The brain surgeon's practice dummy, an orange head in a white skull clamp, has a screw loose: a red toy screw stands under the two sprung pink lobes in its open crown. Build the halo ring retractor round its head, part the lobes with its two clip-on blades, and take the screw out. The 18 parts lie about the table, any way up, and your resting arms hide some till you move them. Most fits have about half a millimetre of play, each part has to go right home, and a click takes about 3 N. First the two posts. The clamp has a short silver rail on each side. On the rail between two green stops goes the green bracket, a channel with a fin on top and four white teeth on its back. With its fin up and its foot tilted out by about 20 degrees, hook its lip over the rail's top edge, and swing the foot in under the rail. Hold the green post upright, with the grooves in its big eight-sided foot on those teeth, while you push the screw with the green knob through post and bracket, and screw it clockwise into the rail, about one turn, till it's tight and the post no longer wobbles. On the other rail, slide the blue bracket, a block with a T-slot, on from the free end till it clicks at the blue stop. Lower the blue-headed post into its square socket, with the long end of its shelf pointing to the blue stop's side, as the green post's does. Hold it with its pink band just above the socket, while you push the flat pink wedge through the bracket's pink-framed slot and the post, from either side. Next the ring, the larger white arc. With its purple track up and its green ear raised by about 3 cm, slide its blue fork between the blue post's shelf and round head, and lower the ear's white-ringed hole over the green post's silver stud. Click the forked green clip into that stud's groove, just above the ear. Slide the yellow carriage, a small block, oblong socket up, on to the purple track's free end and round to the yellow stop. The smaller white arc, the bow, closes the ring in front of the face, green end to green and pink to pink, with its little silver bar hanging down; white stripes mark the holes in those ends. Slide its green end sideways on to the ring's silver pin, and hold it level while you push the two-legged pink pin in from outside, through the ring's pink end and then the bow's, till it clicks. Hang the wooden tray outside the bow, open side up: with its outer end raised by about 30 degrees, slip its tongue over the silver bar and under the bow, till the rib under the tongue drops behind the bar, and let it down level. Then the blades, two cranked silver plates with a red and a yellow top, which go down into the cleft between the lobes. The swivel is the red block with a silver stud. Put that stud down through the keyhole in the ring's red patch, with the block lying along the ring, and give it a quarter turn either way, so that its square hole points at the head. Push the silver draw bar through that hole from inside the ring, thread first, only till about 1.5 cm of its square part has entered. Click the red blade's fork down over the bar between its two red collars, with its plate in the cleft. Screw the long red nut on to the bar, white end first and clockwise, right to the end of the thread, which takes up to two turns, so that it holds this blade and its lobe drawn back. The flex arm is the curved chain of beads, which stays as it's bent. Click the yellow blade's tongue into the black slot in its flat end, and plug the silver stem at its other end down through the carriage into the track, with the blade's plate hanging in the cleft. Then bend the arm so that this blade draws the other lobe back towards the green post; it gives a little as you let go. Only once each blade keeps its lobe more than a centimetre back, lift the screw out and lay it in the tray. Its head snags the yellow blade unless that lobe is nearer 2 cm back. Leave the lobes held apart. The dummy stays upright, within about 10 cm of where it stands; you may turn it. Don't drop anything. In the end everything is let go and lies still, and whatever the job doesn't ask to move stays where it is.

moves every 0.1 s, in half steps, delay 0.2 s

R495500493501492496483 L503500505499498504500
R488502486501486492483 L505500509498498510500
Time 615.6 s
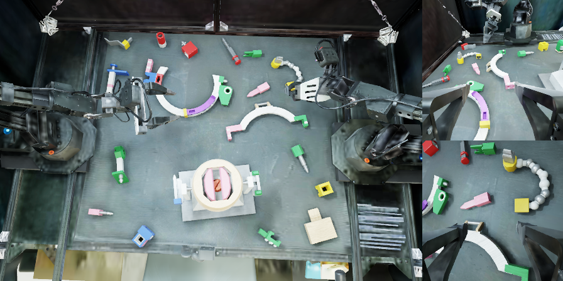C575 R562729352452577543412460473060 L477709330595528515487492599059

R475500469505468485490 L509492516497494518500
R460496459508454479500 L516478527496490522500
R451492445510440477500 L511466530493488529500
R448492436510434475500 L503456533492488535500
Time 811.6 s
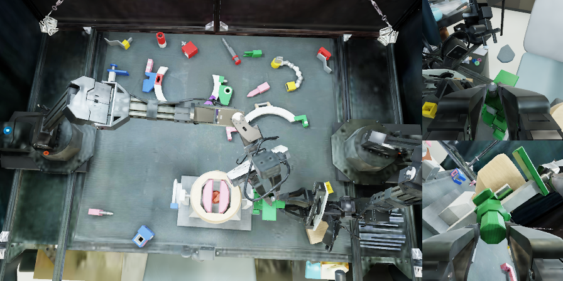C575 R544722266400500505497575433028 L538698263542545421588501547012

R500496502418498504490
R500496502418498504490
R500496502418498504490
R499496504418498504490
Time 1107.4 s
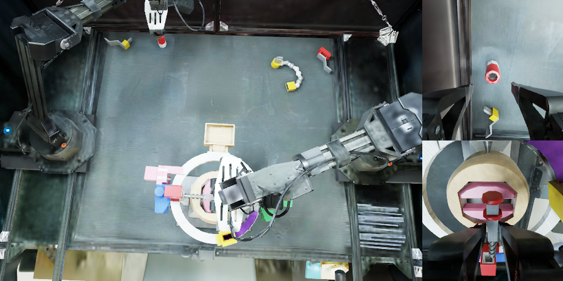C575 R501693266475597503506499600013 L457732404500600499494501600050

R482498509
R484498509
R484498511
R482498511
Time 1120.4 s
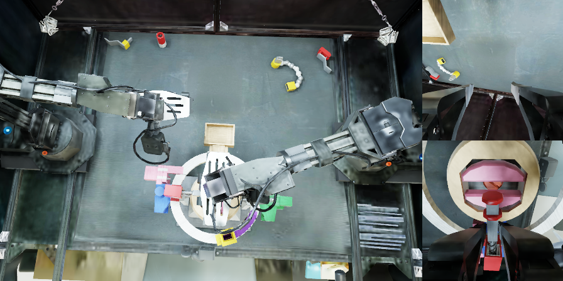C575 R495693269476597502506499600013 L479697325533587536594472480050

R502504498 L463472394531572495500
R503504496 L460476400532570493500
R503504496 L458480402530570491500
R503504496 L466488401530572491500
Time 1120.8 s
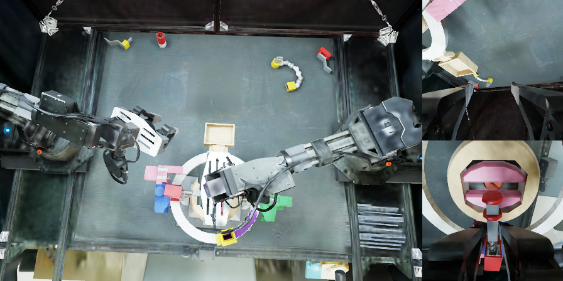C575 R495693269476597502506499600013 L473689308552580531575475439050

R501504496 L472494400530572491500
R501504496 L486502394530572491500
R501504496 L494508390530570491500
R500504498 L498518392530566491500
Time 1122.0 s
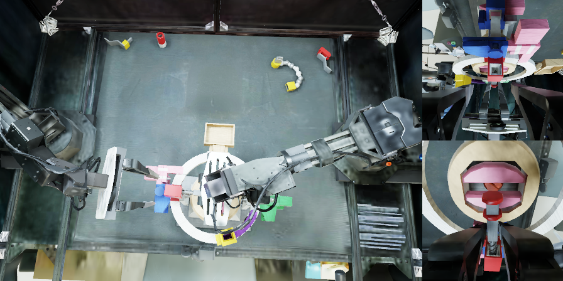C575 R495693269477597502506499600013 L470687270577563494495497400050

L502522500506502503500
L502522500506500503500
L502522500506500503500
L500522502506500503500
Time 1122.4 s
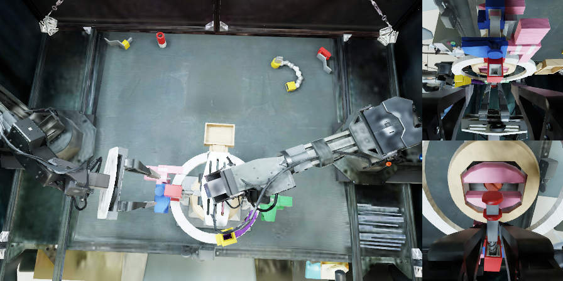C575 R495693269477597502506499600013 L470687270577563494495497400050

L500522500506500503500
L500522500506500503500
L500520500506500503500
L500522500505500505500
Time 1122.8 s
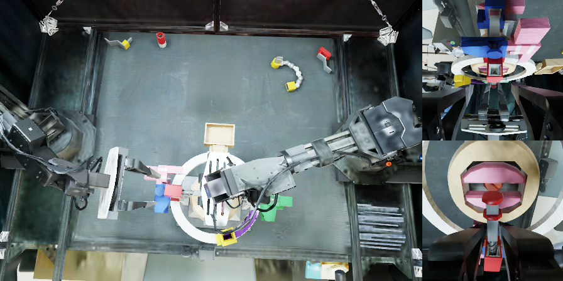C575 R495693269477597502506499600013 L470687270578563495495498400050

L500522500506502503500
L500522500506502503500
L500520500506502503500
L500520500506500503500
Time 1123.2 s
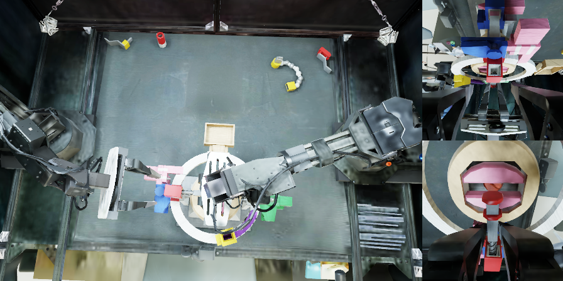C575 R495693269477597502506499600013 L470688270578563495495497400050

L500518500506500503500
L500520500506500503500
L500520500506500503500
L500520500506500503500
L500520500506502503500
L500520498505502505500
L500520498505502505500
L500518500506500503500
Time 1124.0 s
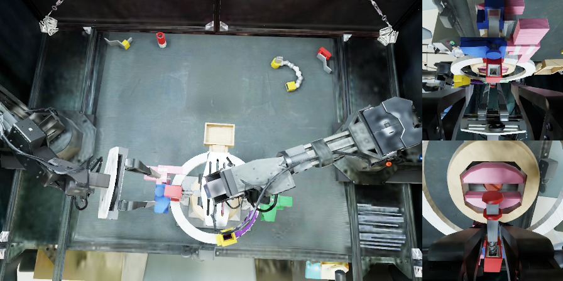C575 R495693269477597502506499600013 L470688270578563495495498400050

L502518500
L502518500506500503500
L500518498506500503500
L500518498506500503500
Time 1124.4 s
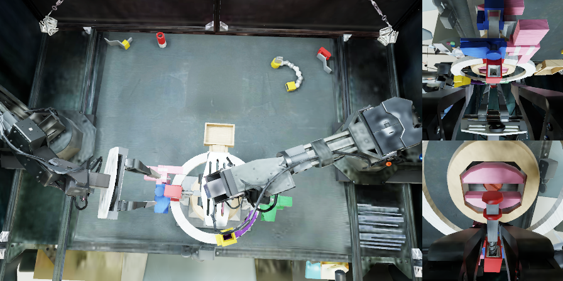C575 R495693269477597502506499600013 L470688270577563495495498400050

L500518498
L501518496
L501518496
L507522497
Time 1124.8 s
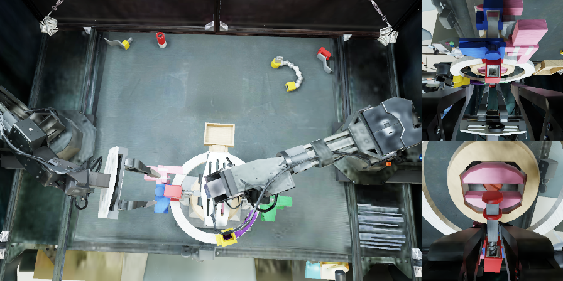C575 R495693269477597502506499600013 L470688271577563495495498400050

R500498500 L511526496
L513526496
R500496500 L516526501
R500494500 L516528499
R500494502 L516528501
R500494500 L516526501
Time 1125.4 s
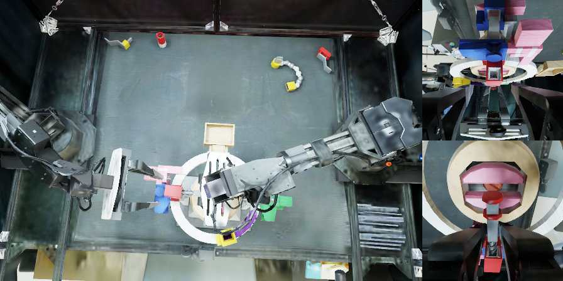C575 R495693269477597502506499600013 L472690270577563495495499400050

R500492500 L516528499
R500492500 L512526500
R500494500 L512526500
R500492500 L512524500
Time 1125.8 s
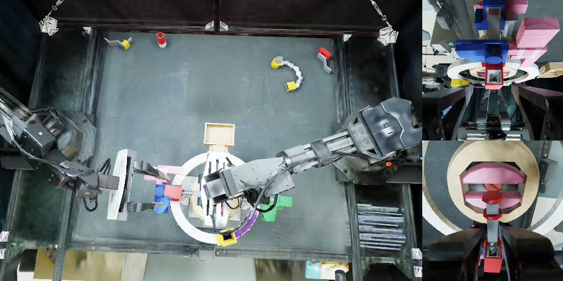C575 R495693269478597502506499600013 L474691270577563495495499400050

R500492500 L514526500
R500492500 L514526500
R500492500 L510522500
R500492500 L506518499
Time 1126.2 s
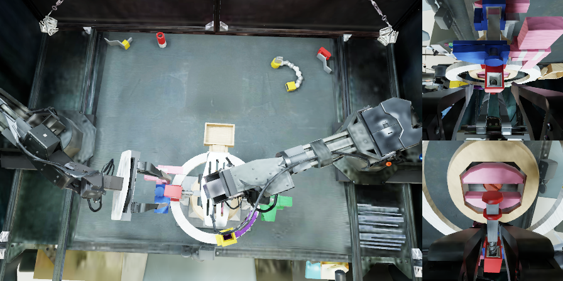C575 R495693269478597502506499600013 L476693270577563495495499400050

R500494500 L502516498
R498492502 L502516498
R498492502 L502516498
R500494500 L502516498
R498494502 L502516498
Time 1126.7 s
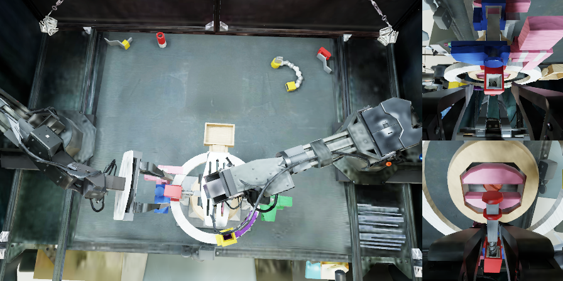C575 R495693268478598502506499600013 L477693270577563495495499400050

R498494502 L502516498
R498494502 L502516498
R498494502 L502516498
R498494502 L502516498
R498494502 L500512500
R500496500 L500508500
R500496500 L498506500
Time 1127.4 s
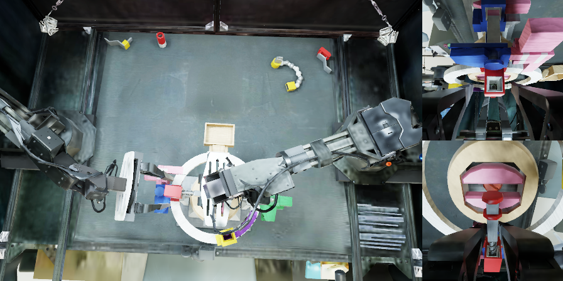C575 R495693268478597502506499600013 L477694270577564496495500400050

R500496500 L498506500
L498506500
R500496500 L498506500
R500496500 L498506500
L498506500
R500496502 L498506500
L498506502
hold
R500496502
R500496502
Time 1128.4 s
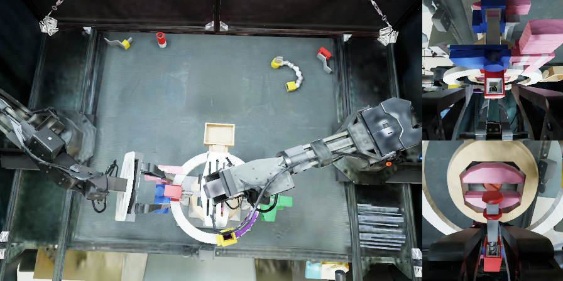C575 R495693268478597502506499600013 L477695270577564496495500400050

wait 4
L500500500500500500460
L500500500500500500460
L500498500500500500462
L500500500500500500475
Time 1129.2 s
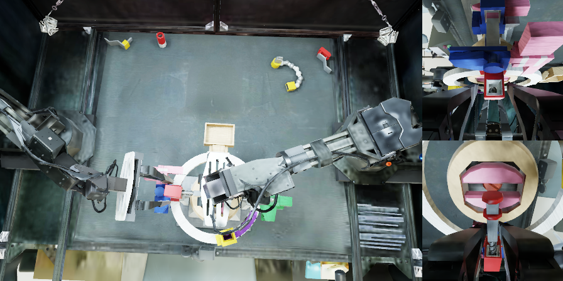C575 R495693268478597502506499600013 L477695270577564496495500400026

L500498500500500500475
L500498500500500500475
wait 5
R498498500
R496500499
R494502501
R492504501
R491508503
R490514500500500498490
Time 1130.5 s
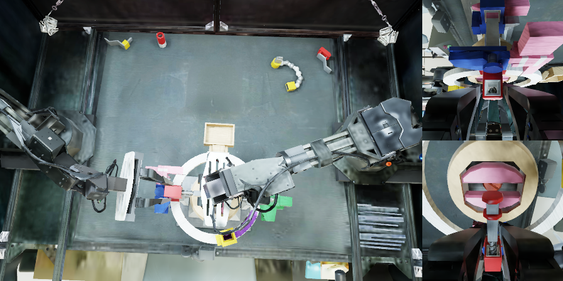C575 R495693268478597502506499600013 L477695270577564496495500400026

R487516502501502496490
R485520506501502494490
R485520506499502494490
R483522505
R485522506
R485524506
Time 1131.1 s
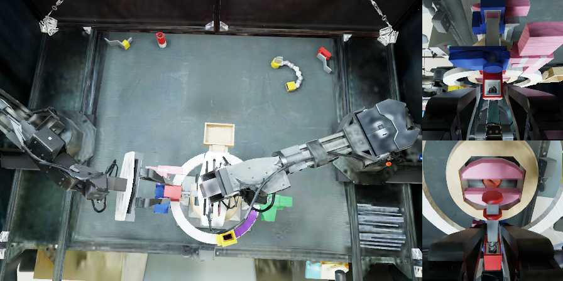C575 R493693269478598501506500600013 L477695270577564496495500400026

R485524508
R485524508
R485524508
R485526506
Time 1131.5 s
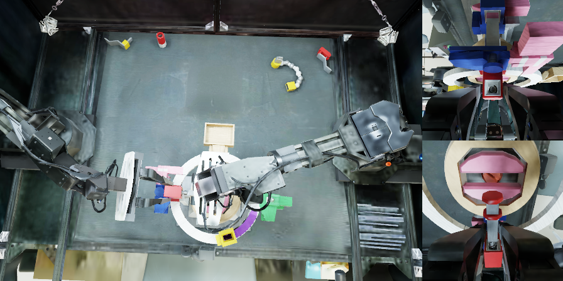C575 R491693269478598501506500600013 L477695270577564496495500400026

R485526506503502494490
R485526508503502494490
R487528506503500494490
R486526508
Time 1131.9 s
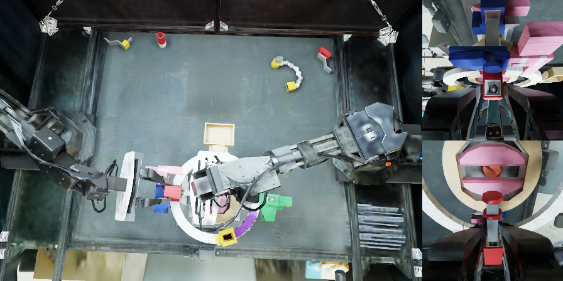C575 R489693269478597501506500600013 L477695270577564496495500400026

R487528506
R487526506
R487528506501502494490
R486526508
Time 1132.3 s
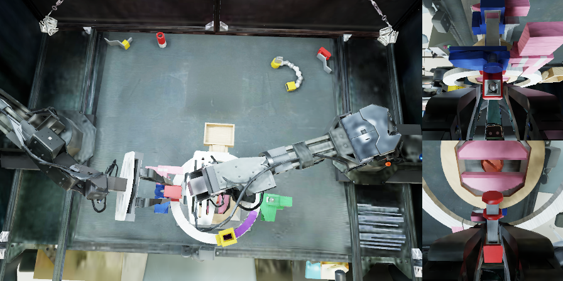C575 R488693269478597501505500600013 L477695270576564496495500400026

R488528508501502494490
R493528507501502494490
R497528508503502494490
R497530508503502494490
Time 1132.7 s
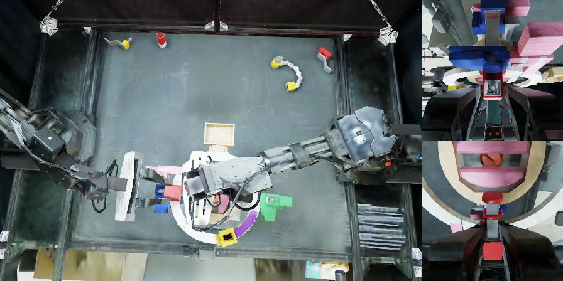C575 R486693269477597501506500600013 L477695270576564496495500400026

R497528508503502492490
R499528508503502492490
R499528508501502494490
R497528508501502494490
R499528508503502492490
R501528506503502492490
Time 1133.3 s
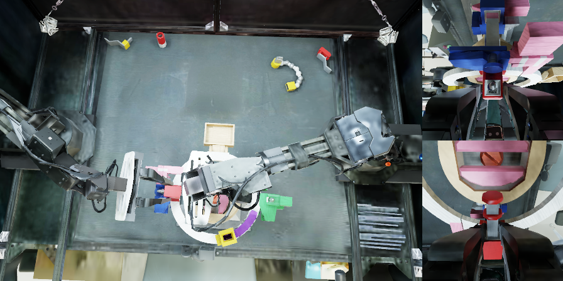C575 R486693269477597501506500600013 L477695270576564496495500400026

R499528506503502492490
R499528506503502494490
R499528506503502494490
R499528506503502494490
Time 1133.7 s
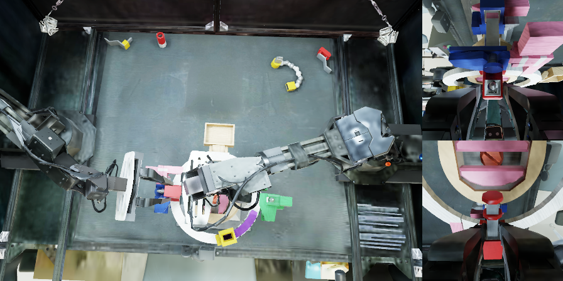C575 R486693269477597501506500600013 L477695270576564496495500400026

R501528506503502492490
R501528506503502492490
R501528506503502492490
R499528506503500494490
R499528506501500494490
R499528506501502494490
R501528506501502492490
R501528506503502492490
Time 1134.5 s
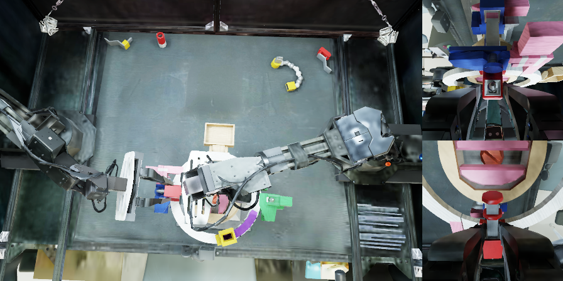C575 R485693269477597501505500600013 L477695270576564497495500400026

R501528506503502492490
R501528506501502492490
R501528506501502492490
R501528506503502494525
R501528506503502494525
R501530506501502492519
R501526504501502492500
R501526506501502492500
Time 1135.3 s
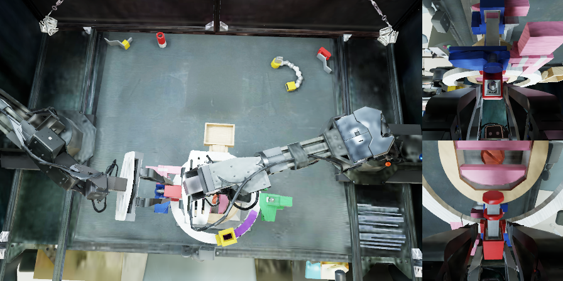C575 R485693269477597501506500600036 L477695270576564497495500400026

R499526504501502494500
R499524504
R499524504501502494500
R499526504501502494500
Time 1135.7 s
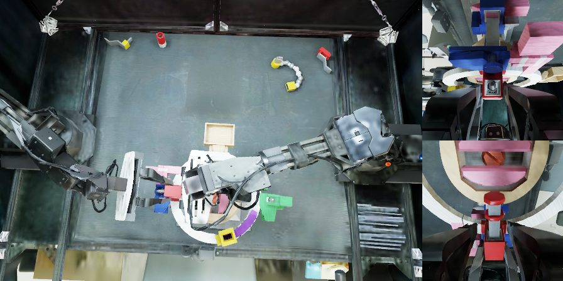C575 R486693269477597501506500600036 L477695270576564497495500400026

R499526504501502494500
R499526504501502494500
R501526504501502494500
R501526504501502494500
R501528504501502492500
R503524505501502492500
R501526504501502492500
R499524504501502494500
R497524504
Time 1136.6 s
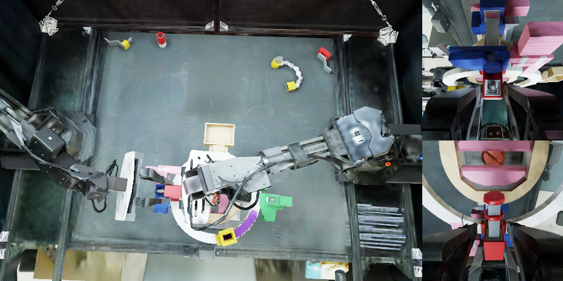C575 R486694269477597501506500600036 L477695270576564497495500400026

R497524504
R499526504501502494500
R499524504
R499524504
R499524504501502494500
R499524504501502494500
R500524502
R500524502
R500524502
R500524502
R500524500
R500524502
R500524502
R501516504
R502512502
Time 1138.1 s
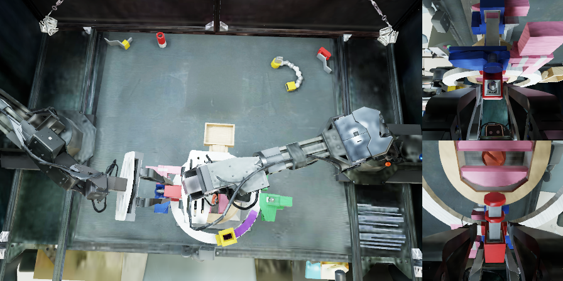C575 R485695270479598502506500600036 L477695270576564497495500400026

R502508500
R502506500
R502506498 L500502500500500500521
R500506498 L500502500500500500521
R500506498 L500500500500500500517
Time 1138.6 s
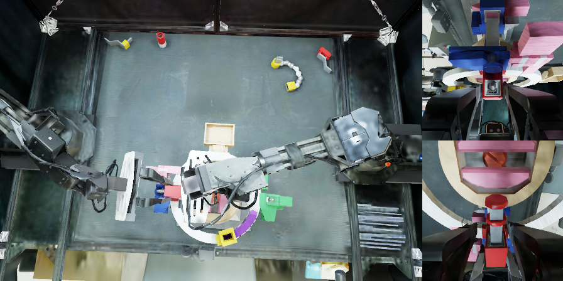C575 R485696270479598502506499600036 L477695270576564497495500400028

R502504498
hold
hold
hold
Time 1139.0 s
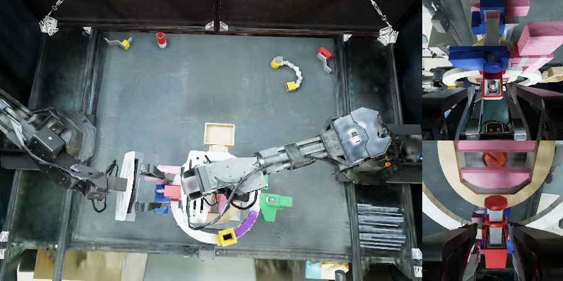C575 R485696270480598502506499600036 L477695270576564497495500400045

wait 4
R502496500 L496496499
R502490498 L492494501
R508466499 L475478502
R512442500 L458462499
R510438524498514502518 L453452512490488500507
R508446546496526501518 L457450527484474501507
R508466587494550501510 L474454546473454502505
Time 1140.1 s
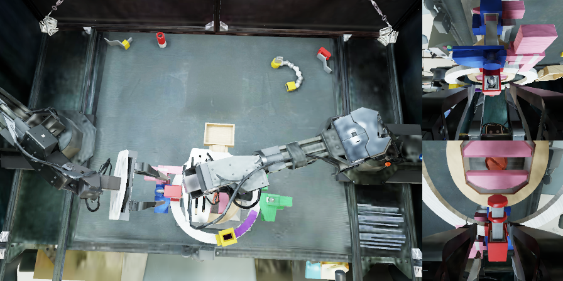C575 R488691271481598503509499600043 L472692271576565498497500400048

R508476621491566503500 L484458556467442501500
R517484637489576502500 L490462561466436498500
R525488638489576502500 L489462563466434496500
R535492630489576502500 L491468565466434496500
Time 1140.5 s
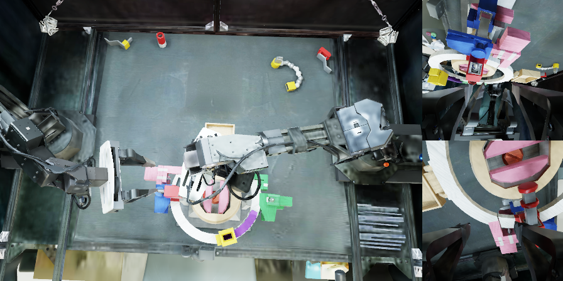C575 R489689285485599505539501592053 L468687278574567509525485404052

R542494623489576502500 L494474568466436496500
R549498618491576503500 L506488574468432499500
R555500615491574505500 L517498580467428501500
R562502610491574505500 L528514584467428503500
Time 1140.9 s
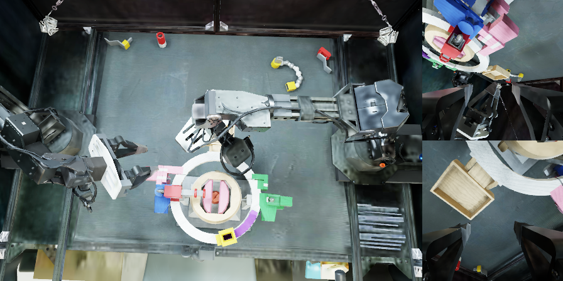C575 R495691308488599507578505563053 L466683288568569524559467426052

R567504607491576505500 L536522587467428503500
R574508600493576503500 L537528592469428503500
R578510592493576505500 L535530593469428503500
R583512585493576505500 L531532594469428501500
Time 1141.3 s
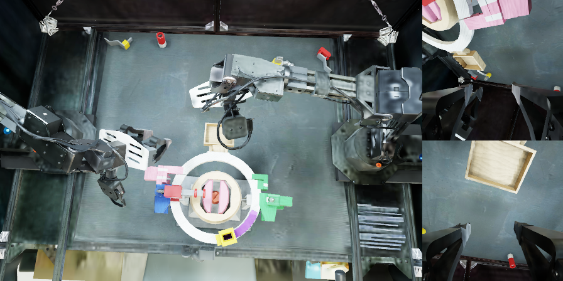C575 R507693330492599508599507513053 L472687304551577538586458471052

R586514582493576505500 L528530596470428499500
R588518580493576505500 L524532599470428497500
R588524576495576505500 L519532601472428495500
R581532585495576505500 L513532604473426493500
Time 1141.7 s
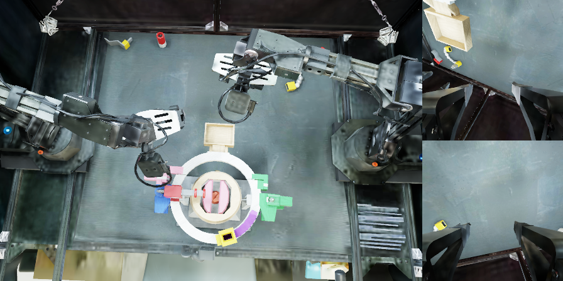C575 R522697345495600508594508466053 L477693319532585542589458517052

R574540592495576505500 L509532603475428494500
R570544599495576505500 L504532606475428492500
R572546602495576505500 L500532608475426492500
R579550599497576506500 L494532608475426492500
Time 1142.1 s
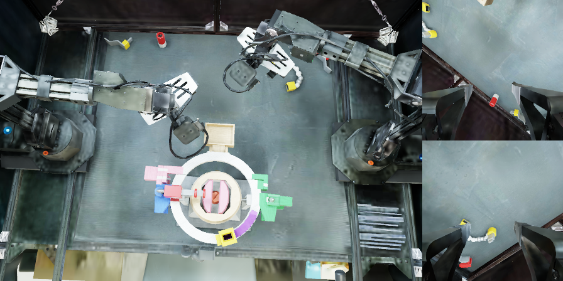C575 R536704360497600508567508426053 L480700337516591539571462559052

R583556595495576505500 L489532610477426490500
R588560588495576505500 L483532611479426490500
R594558581495578505500 L479532610479426490500
R599560574495578505500 L471532611480426488500
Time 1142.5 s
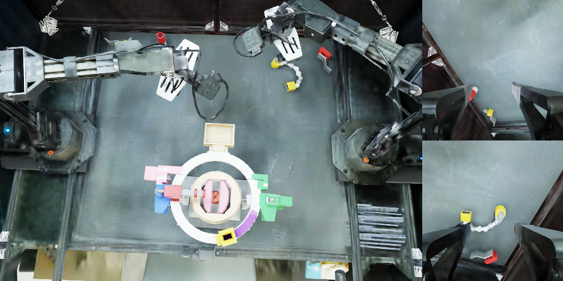C575 R551712376497600508525508403053 L479708356503595531535470589052

R604558568495578505500 L467530612480424488500
R608558559495576505500 L461530611482424487500
R611558553497576506500 L457530610482426487500
R612558543497576506500 L451528607484426487500
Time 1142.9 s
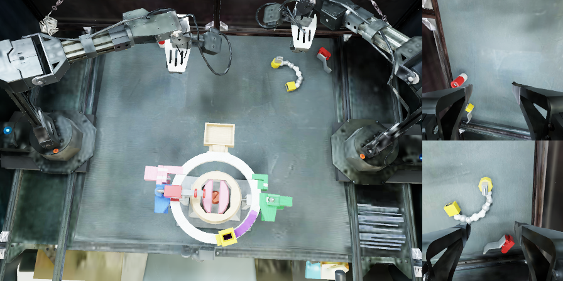C575 R566720387498600507482507402053 L475714372497598520497480598052

R616558536497578506500 L445528608484426489500
R593560526497562504500 L439528605484426487500
R568564518498544502500 L434532604484426487500
R533554508498522502500 L446534580490442490500
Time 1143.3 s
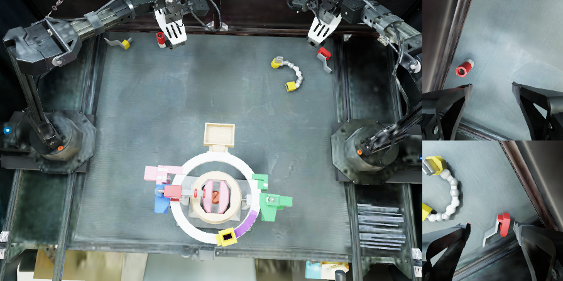C575 R588730395499600507435505424053 L465723393495600505448493585052

R513544504498508502500 L457536560493458493500
R504528503 L485526530499480494500
R502516502 L500518514501492494500
R502510500 L503504505503498494500
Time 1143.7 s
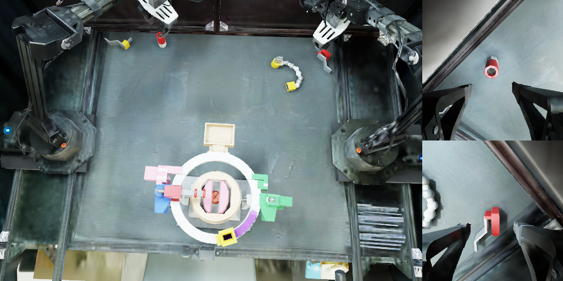C575 R592737396499600506428504430053 L456732405497600498426499567052

R502508500
R502508500 L498492500
R502508500 L496490499
R502508500 L496490497
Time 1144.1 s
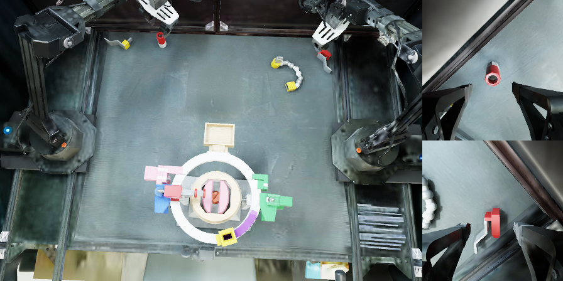C575 R592737396499600506428504430053 L458733406499600499426500567052

R502506502 L498488500
R502506502 L498488500
R502504502 L498488500
L498488500
R502504500 L496488499
L498488500
L498488500
L498488500
L496488499
L498488500
L498488500
L496488499
L498488500
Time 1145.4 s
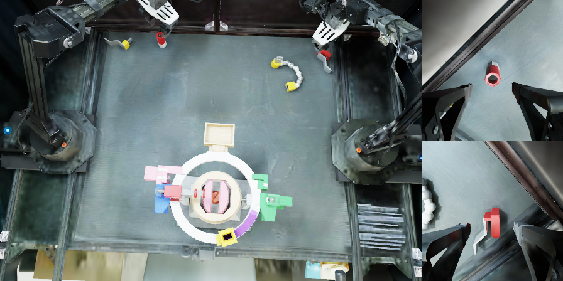C575 R592738396499600506428503431053 L458734406499600499426500567052

L496488501
L498488500
L498488500
L498488500
L498488500
L498488500
L498490500
R498506502 L498490500
R498512502 L496490499
R499516504 L498488502
R498518502 L498488502
R500516502 L498486502
